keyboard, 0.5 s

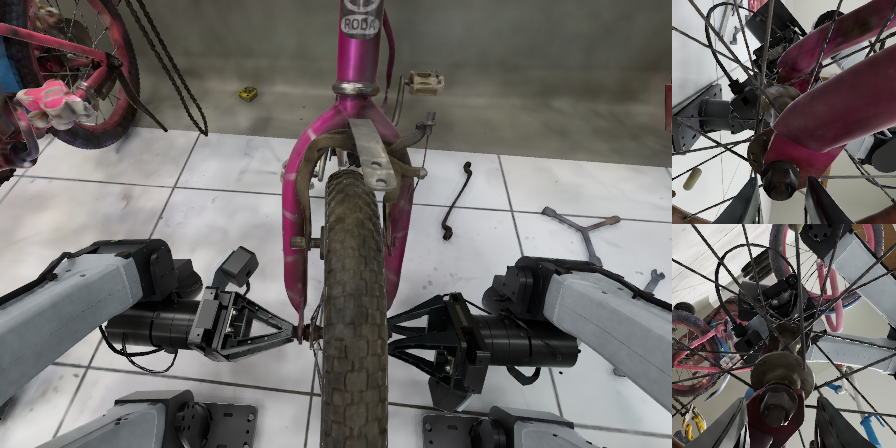R 66 381 61, -100 6 4, -7 -56 -82, 35. L -73 371 66, 99 8 -6, 9 -99 7, 24. Camera 564, -2 86 51, 100 2 0

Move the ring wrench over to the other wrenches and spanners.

R> d29 f2 w27 i10 l8 z25 L> a6 r1 s1 i3 q4 z12
